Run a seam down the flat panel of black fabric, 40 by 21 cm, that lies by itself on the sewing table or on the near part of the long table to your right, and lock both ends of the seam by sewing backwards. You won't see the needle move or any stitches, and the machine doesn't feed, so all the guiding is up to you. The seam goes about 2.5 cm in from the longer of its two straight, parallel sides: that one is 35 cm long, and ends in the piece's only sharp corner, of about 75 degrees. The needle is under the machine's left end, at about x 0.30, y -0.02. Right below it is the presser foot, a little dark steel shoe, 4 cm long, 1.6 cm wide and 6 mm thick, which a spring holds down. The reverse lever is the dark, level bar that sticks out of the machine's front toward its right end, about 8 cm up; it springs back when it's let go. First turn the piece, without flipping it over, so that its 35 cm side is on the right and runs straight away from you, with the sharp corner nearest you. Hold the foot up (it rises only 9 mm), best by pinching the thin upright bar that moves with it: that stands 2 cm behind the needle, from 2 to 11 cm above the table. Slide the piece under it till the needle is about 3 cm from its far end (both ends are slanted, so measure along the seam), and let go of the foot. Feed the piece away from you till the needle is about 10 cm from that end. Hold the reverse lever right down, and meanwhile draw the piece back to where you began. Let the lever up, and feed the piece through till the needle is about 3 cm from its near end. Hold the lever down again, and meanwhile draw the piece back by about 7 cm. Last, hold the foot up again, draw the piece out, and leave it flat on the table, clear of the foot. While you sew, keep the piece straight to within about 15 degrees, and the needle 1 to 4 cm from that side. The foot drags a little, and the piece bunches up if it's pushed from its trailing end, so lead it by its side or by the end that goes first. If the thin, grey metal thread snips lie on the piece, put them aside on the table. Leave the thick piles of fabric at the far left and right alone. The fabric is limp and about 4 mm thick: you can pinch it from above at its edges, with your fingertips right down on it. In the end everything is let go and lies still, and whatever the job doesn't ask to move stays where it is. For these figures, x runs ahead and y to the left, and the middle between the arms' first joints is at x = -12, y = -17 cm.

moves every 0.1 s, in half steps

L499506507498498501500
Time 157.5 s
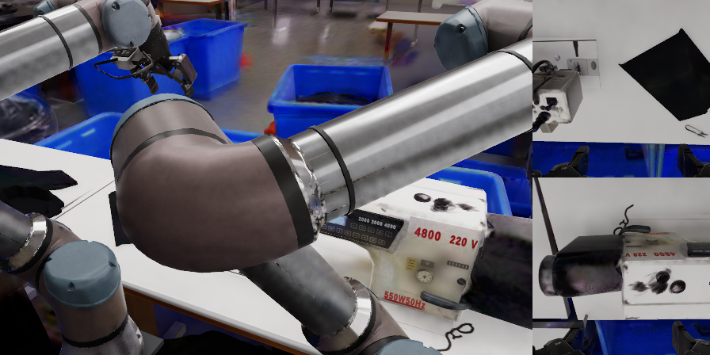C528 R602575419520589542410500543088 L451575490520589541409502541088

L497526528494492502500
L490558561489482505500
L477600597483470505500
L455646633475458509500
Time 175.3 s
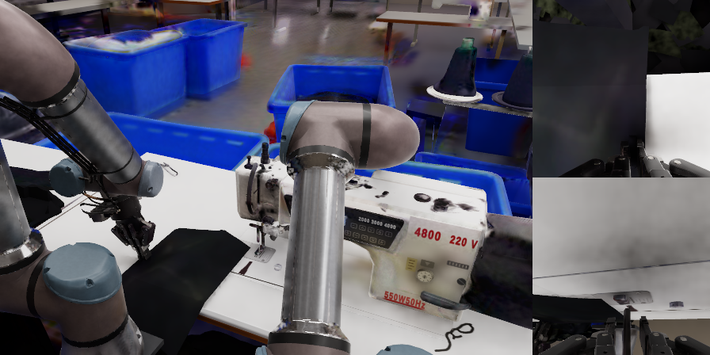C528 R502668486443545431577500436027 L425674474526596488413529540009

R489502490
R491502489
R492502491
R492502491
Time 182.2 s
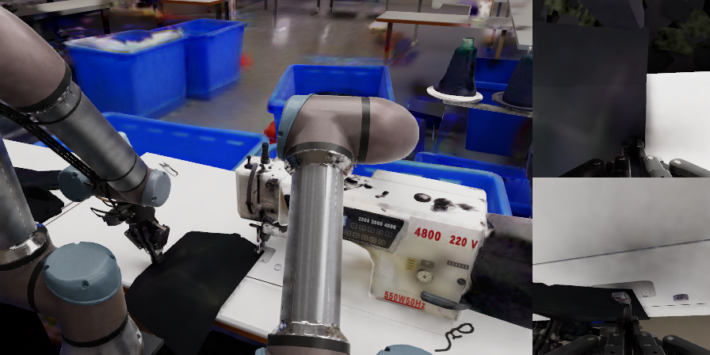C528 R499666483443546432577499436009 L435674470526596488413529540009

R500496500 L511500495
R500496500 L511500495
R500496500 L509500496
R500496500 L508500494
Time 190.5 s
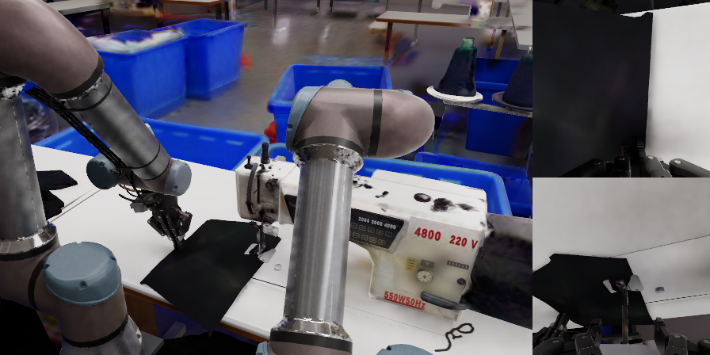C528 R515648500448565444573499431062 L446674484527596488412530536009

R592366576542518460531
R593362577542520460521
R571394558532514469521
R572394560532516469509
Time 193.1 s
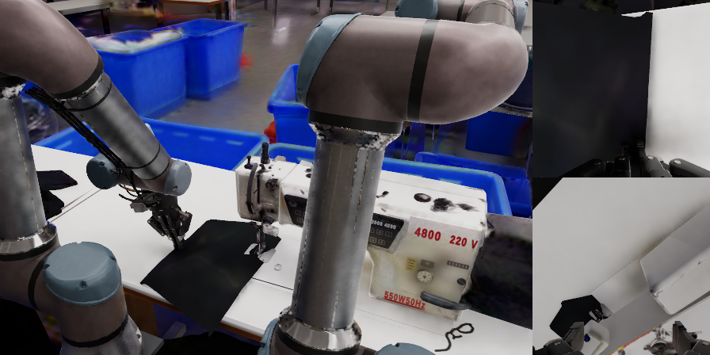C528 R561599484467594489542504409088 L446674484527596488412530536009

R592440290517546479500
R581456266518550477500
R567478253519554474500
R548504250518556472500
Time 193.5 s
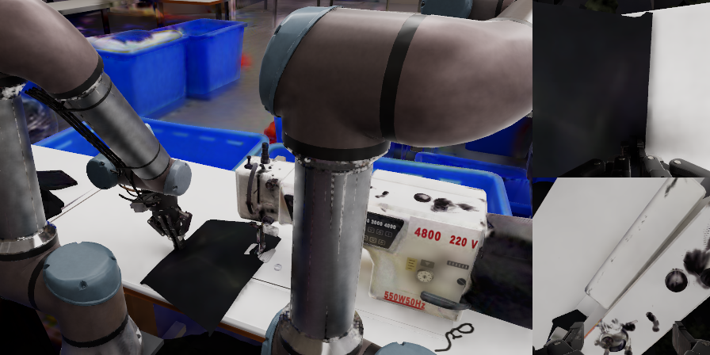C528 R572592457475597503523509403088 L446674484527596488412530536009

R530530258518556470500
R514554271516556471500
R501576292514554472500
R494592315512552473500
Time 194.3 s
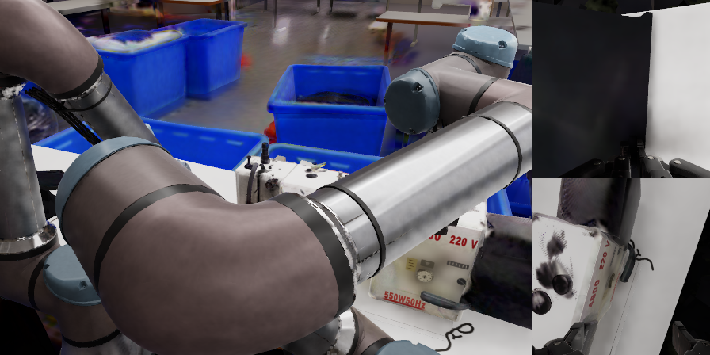C528 R574608411502598519485519403088 L446674484527596488412530536009

R494582431504528485500
R494562452504520489500
R498542470502512495500
R497526484501508497500
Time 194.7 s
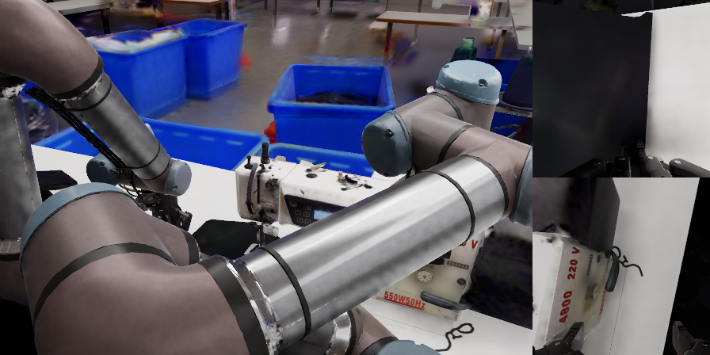C528 R573616405509598520477522405088 L446674484527596488412530536009

R499514492
R498508496
R499506498
R499504498
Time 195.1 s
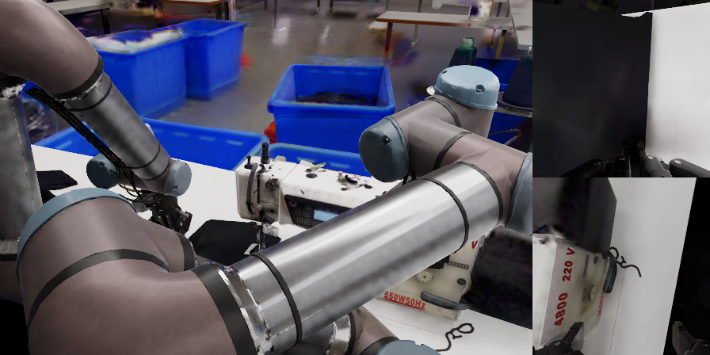C528 R573617404509597520475522406088 L446674484527596488412530536009

hold
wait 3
R505510502
R519536509500502500500
R537574515501508502500
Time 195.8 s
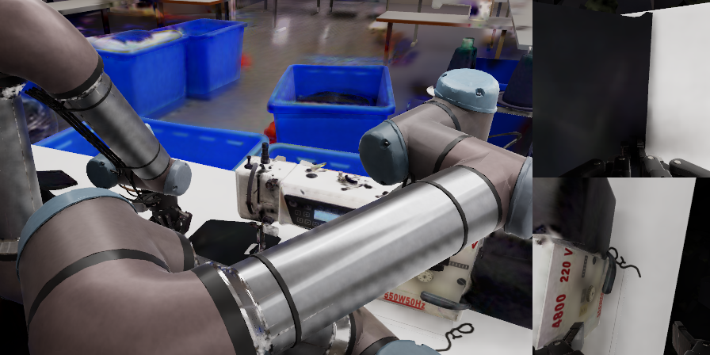C528 R574619404509597520475522406088 L446674484527596488412530536009

R553618521501512502500
R558658518502518504500
R552684514502520504500
R540696507502522506500
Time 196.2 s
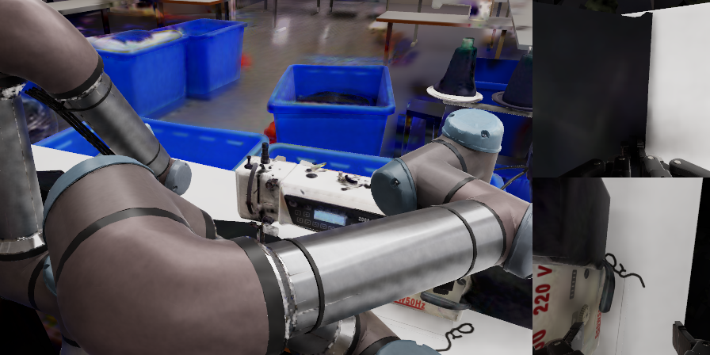C528 R581636406510597520469522408088 L446674484527596488412530536009

R523690497502522506500
R509666492502520506500
R500626489502514504500
R496582491501510502500
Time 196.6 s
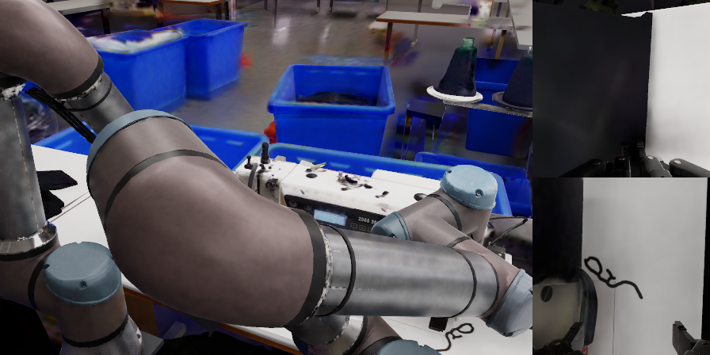C528 R583656406509598520461522411088 L446674484527596488412530536009

R495548493
R497524497
R499512498
R500506500
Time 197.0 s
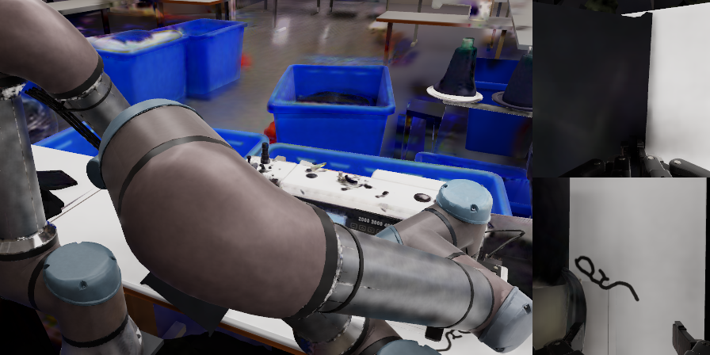C528 R582660405510597520459522411088 L446674484527596488412530536009

hold
hold
hold
hold
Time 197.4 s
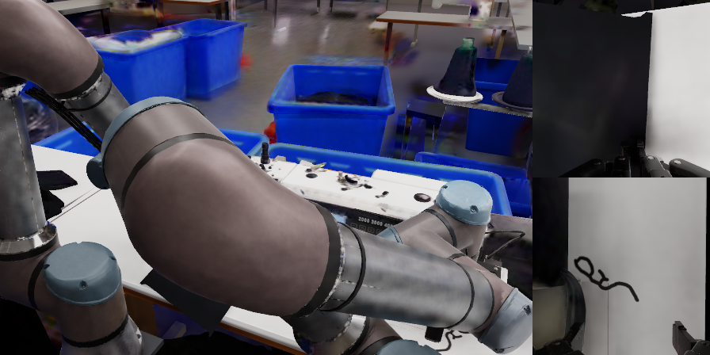C528 R582661405510598520459522412088 L446674484527596488412530536009

R502500504
R502500506
R503500507
R503500507
R506498508
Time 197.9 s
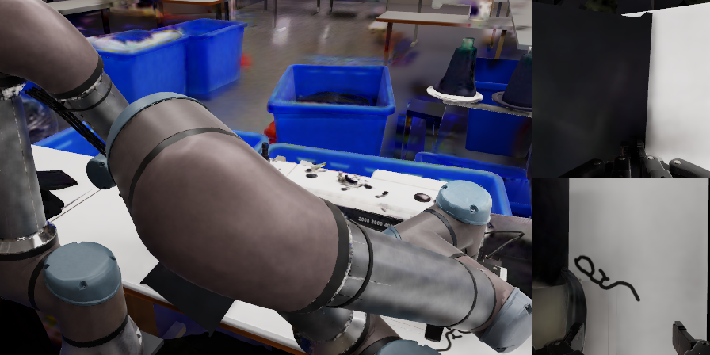C528 R582661406509598520459522411088 L446674484527596488412530536009

R505498507
R505498507
R506500508
R506500508
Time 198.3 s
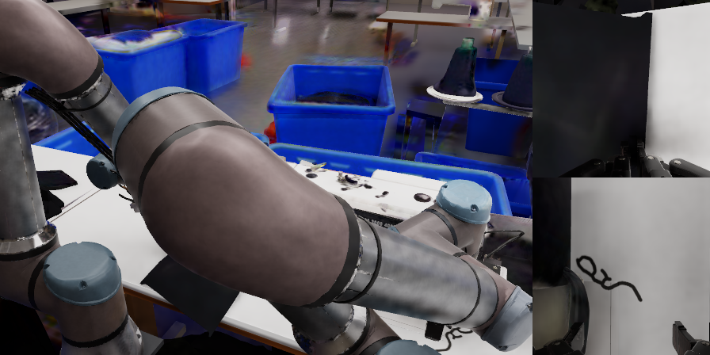C528 R583661407509598520459522411088 L446674484527596488412530536009

R506500508
R506500508
R506500508
R505498507
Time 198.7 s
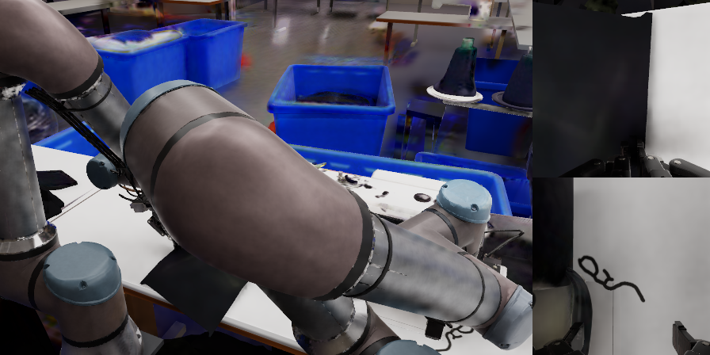C528 R583661408509598520459522411088 L446674484527596488412530536009

R502500506
R502500506
R502502504
hold
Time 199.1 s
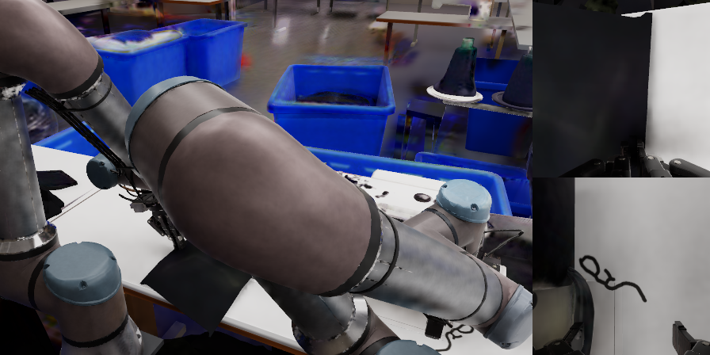C528 R583662408509598520459522411088 L446674484527596488412530536009

R503502501
R502504499
R500504500
R500506500
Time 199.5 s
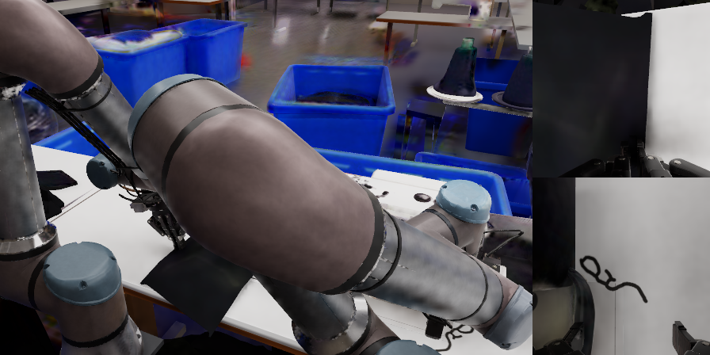C528 R584662408510597520459522411088 L446674484527596488412530536009

R500506500
R500500500
R500500500
R500498500
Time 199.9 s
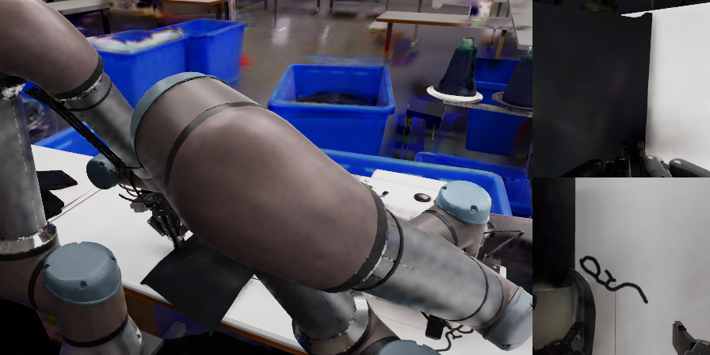C528 R584662408510597520459522411088 L446674484527596488412530536009

hold
R499500498
R499504498
R499506498
R499508498
R499510498
R499510498
R499510498
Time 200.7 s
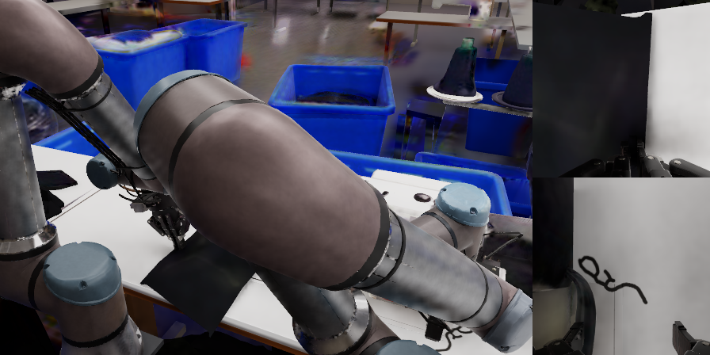C528 R584663408510597520459522411088 L446674484527596488412530536009

R499510498
R499510498
R499510498
R499510498
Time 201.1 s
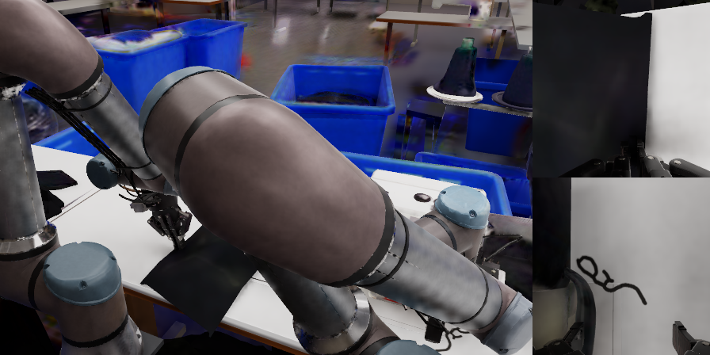C528 R584664408510597520459522411088 L446674484527596488412530536009

R499508498
R499508498
R499508498
R500508500
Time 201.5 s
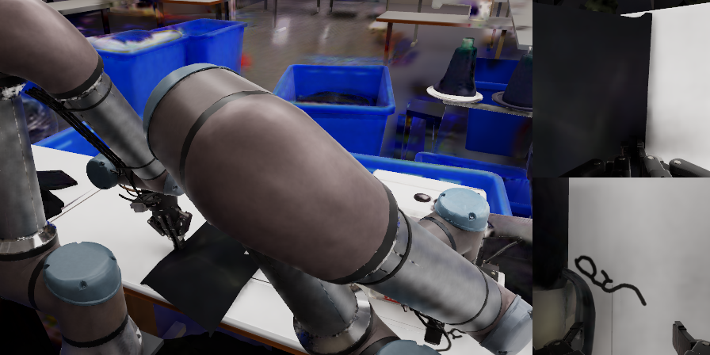C528 R584665408510597520459522411088 L446674484527596488412530536009

R500506500
R500506500
R498504501
hold
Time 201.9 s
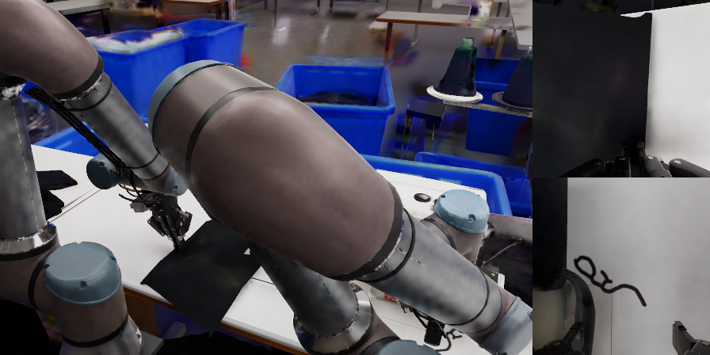C528 R584666408510597520459522411088 L446674484527596488412530536009

hold
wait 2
L495500489500502500492
L490500478500504500492
L486500467500508500492
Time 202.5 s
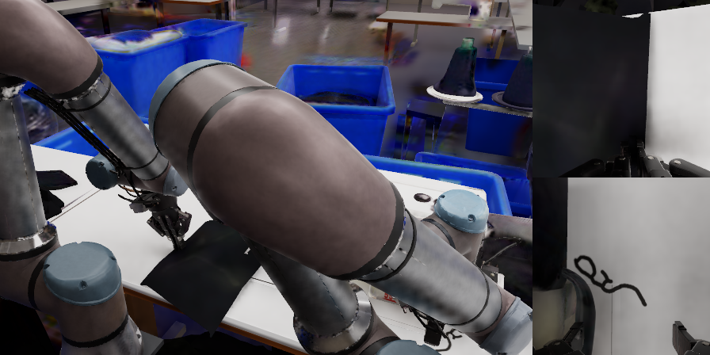C528 R584666408510597520459522412088 L446674483527596488412530537009

L483500461502510499492
L481500460502510499492
L481500460502510499492
L481500462502510499492
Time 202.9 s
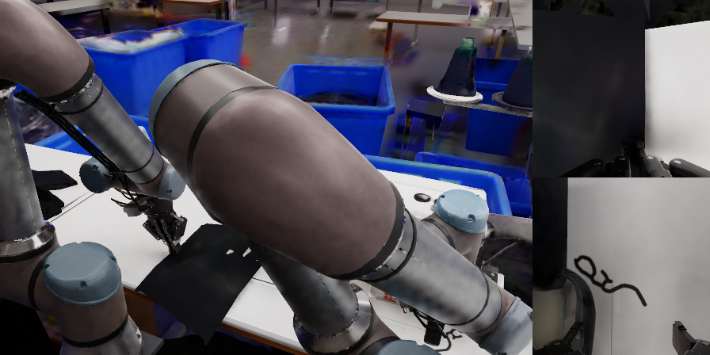C528 R584666408510597520459522411088 L444674479527596488414530541009

L485500471502506499492
L489500474
L490500476
L490500478
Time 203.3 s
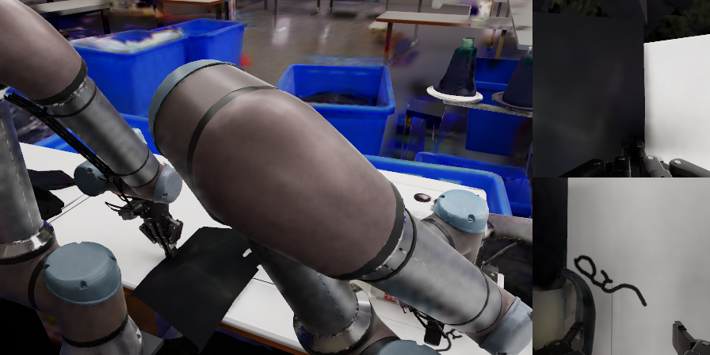C528 R584666408510597520459522411088 L442674475527596487414530542009

L490500478
L489500479
L489500481
L490500482
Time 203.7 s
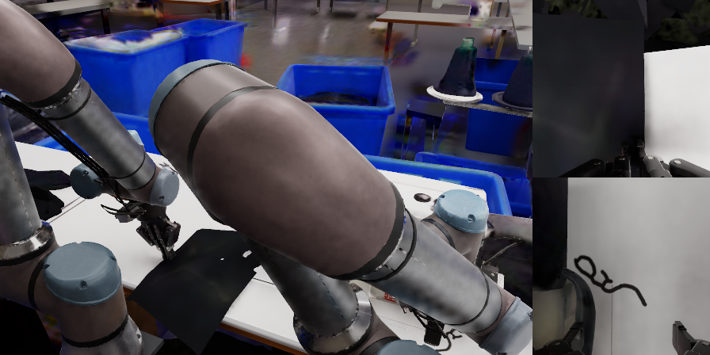C528 R584666408510597520459522411088 L441674473527596488414530543009

L493500483
L494500485
L494500485
L494500487
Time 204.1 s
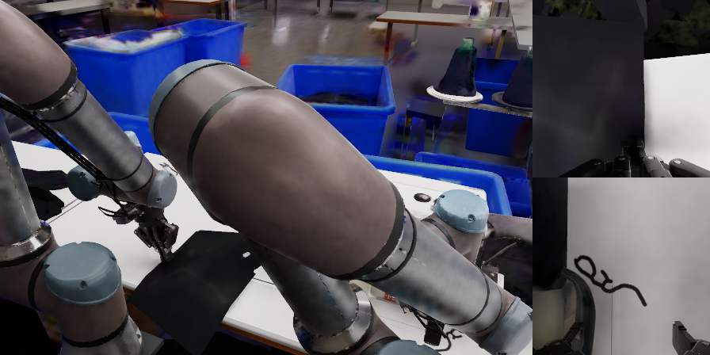C528 R584666408510597520459522411088 L440674471527596488414529543009

L494500487
L495500489
L495500489
L496500491
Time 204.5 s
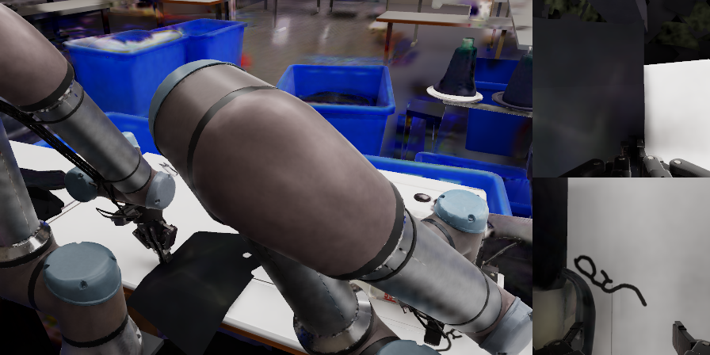C528 R584666408510597520459522411088 L440674470527596488414529543009

L496500491
L496500491
L496500491
L494500492
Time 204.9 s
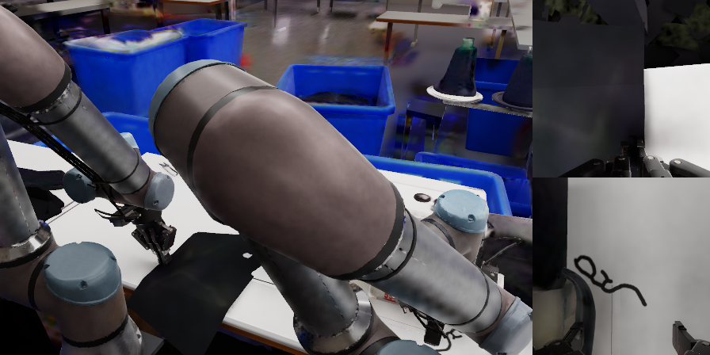C528 R584666408510597520459522411088 L439674469527596488414529543009

L494500492
L494500492
L496500491
L497500493
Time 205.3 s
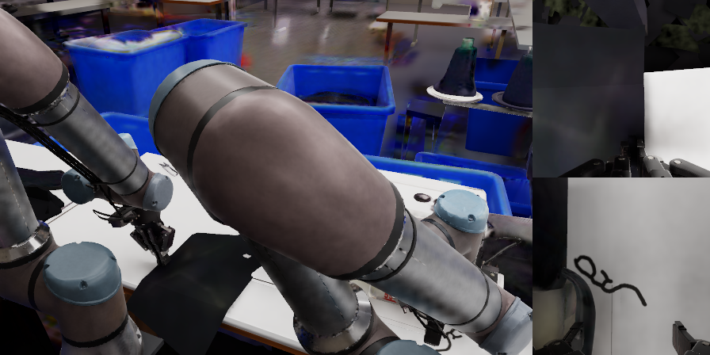C528 R584666408510597520459522411088 L439674468527596488414530543009

L498500494
hold
hold
hold
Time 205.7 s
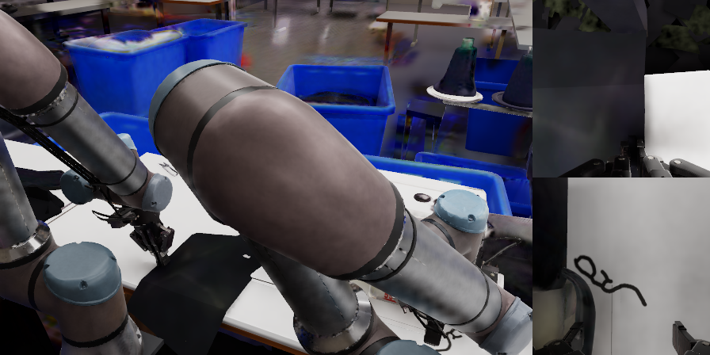C528 R584666408510597520459522411088 L438674468527596488414530543009

hold
hold
hold
R500480500
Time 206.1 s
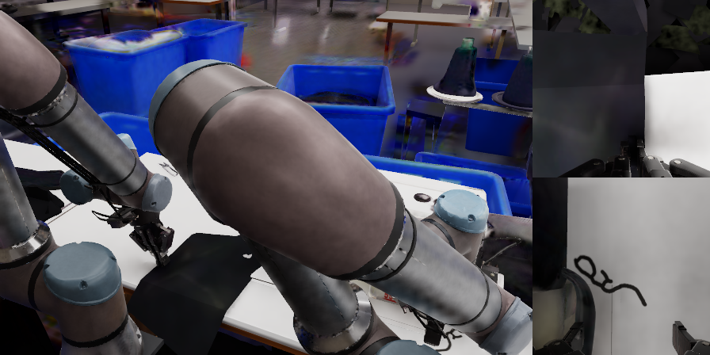C528 R584666408510597520459522411088 L438674468527596488415529543009

R500460500
R501460502
R501466502
R501478502
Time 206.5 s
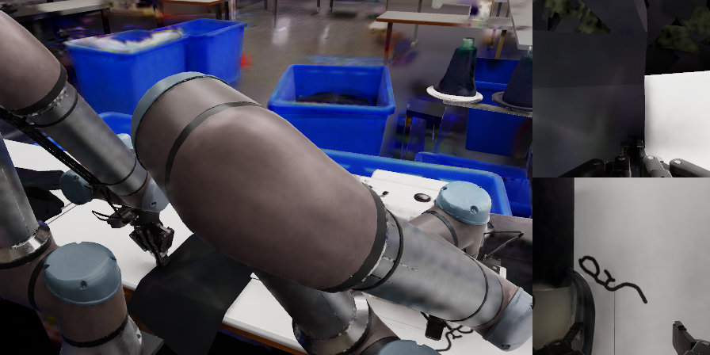C528 R584662408509598520459522411088 L438674468527596488415529543009

R500488500
R500492500
R503494501
R503496501
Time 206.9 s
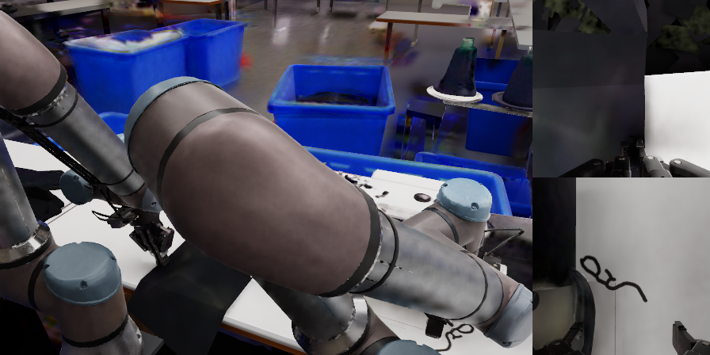C528 R584661408509598520459522411088 L438674468527596488415529543009

hold
hold
L505500511
L510500522498496501492
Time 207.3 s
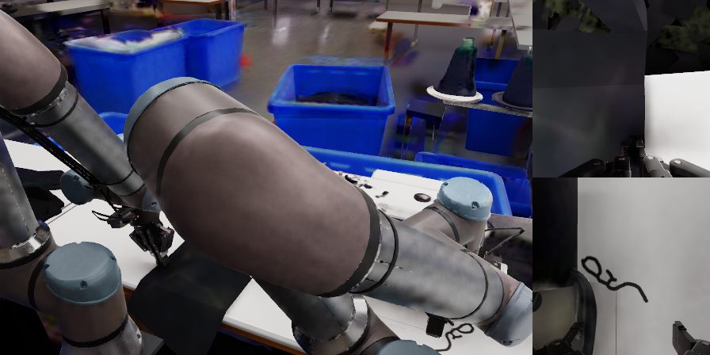C528 R584661408509598520459522411088 L438674468527596488414529543009

L514500533498494501492
L520498541498492501492
L522498545498492501492
L523498547498492501492
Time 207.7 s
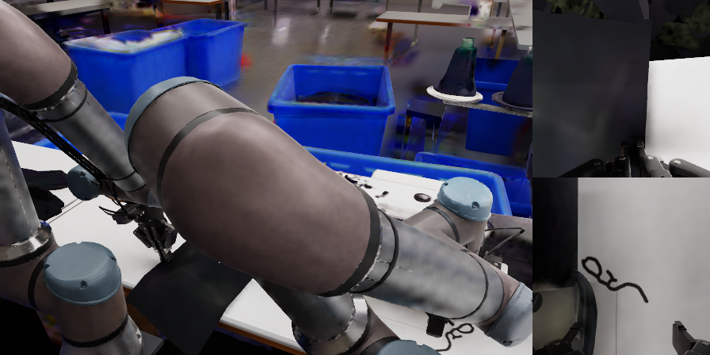C528 R584661408510597520459522411088 L440674472527596487413529540009

L523500547498492501492
L521500543498492501492
L521500543498494501492
L521500543
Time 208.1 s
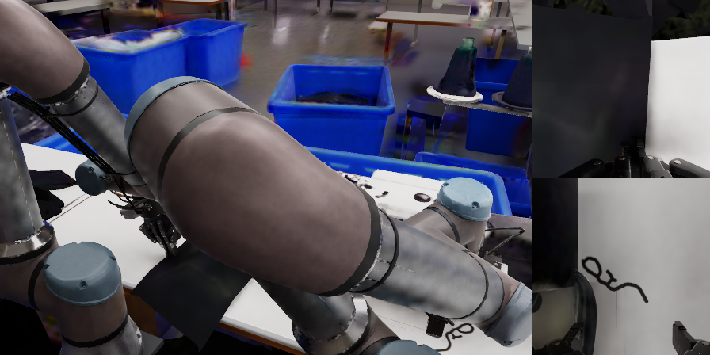C528 R584661408510598520459522411088 L443674477527596487412529537009

L522498545
L522498545
L522498545
L522500545
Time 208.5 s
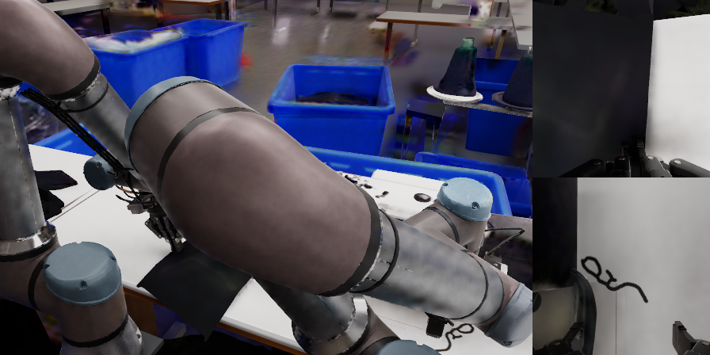C528 R584661408510598520459522411088 L445674483526596487412529536009

L523500547
L519500540
L519500540
L519500540
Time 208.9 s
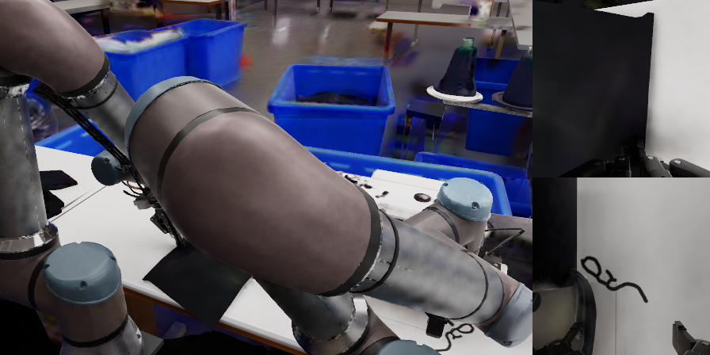C528 R584661408509598520459522411088 L447674488526596487412529536009

L520500541
L521500543
L522500545
L522500545
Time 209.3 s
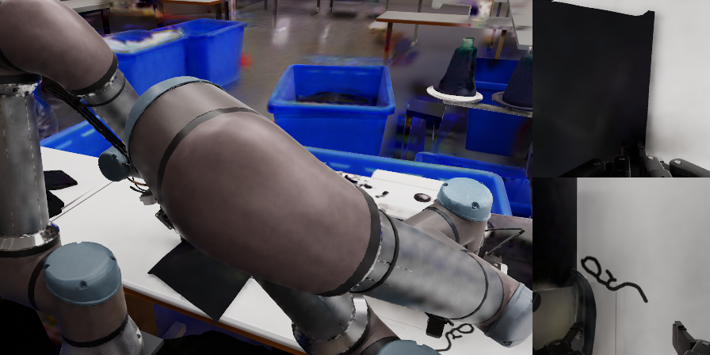C528 R584661408509598520459522411088 L449674493526596487412529536009

L523500547
L519498540
L521498539
L521498539
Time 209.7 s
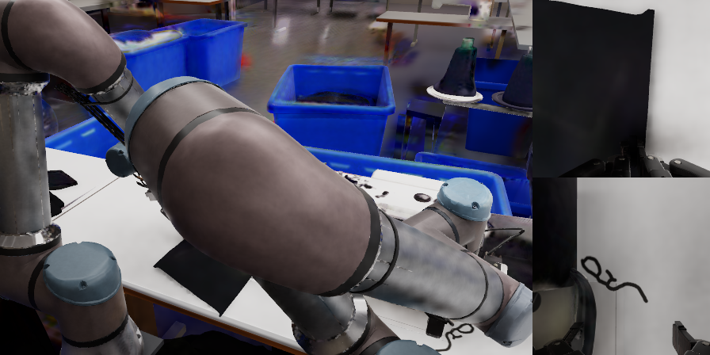C528 R584661408509598520459522411088 L452674498526596487412529536009

L522500541
L521500543
L522500545
L522500545
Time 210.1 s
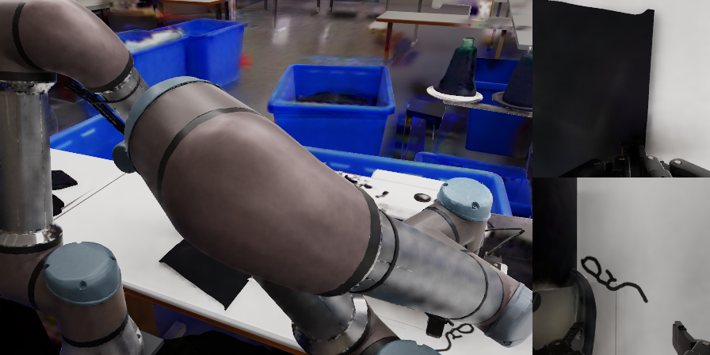C528 R584661408509598520459522411088 L454674503526596487412529536009

L523500547
L519500540
L519500540
L519500540
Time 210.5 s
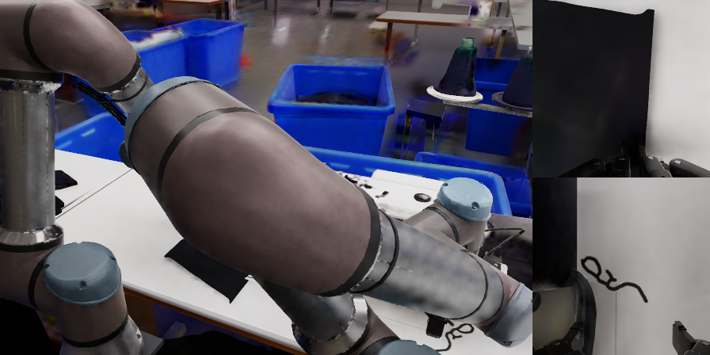C528 R584661408509598520459522411088 L456674508526596487412529536009

L520500541
L521500543
L524500544
L524500544
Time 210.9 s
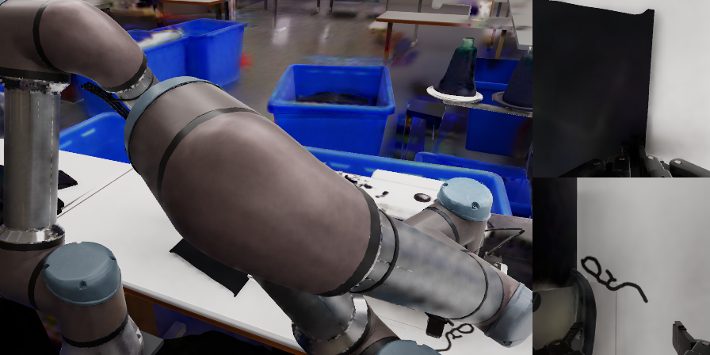C528 R584661408509598520459522411088 L459674513526596487412529536009

L524500544
L519500540
L519500540
L519500540
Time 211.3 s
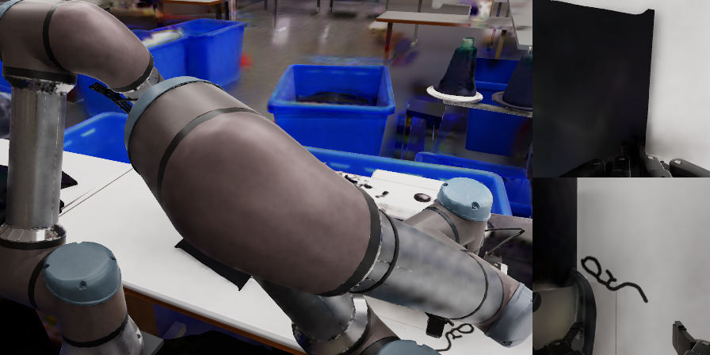C528 R584661408509598520459522411088 L461674518527596487412529536009

L520500541
L521500543
L522500545
L522500545
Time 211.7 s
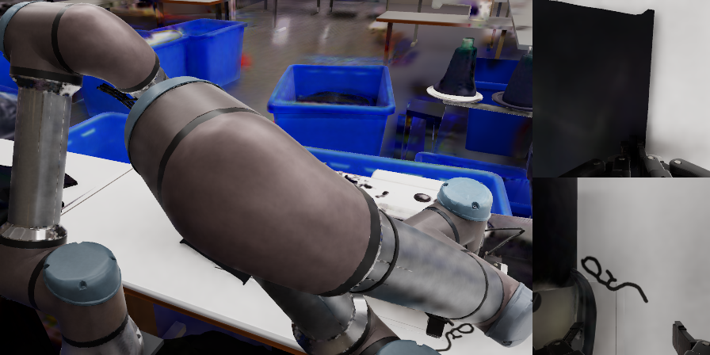C528 R584661408509598520459522411088 L463674523527596487412529536009

L521500543
L519500540
L518500536
L517500534
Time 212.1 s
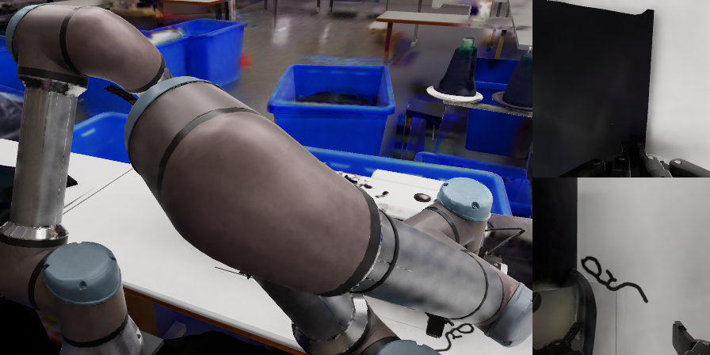C528 R584661408510598520459522411088 L466674528527596487412529536009

L516500532
L515500529
L514500527
L513500525
